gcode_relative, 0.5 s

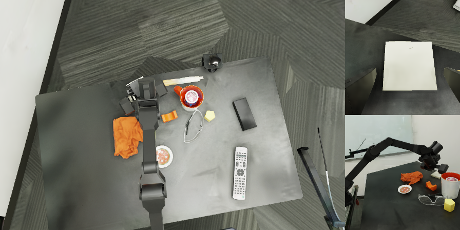R 619 -45 38, 59 16 -79, 28 -96 1, 86. Camera 301 -119 1211, 16 -3 -99, -22 -97 -1

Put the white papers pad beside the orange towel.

G91 G1 X6.7 Y2.1 Z-7.4
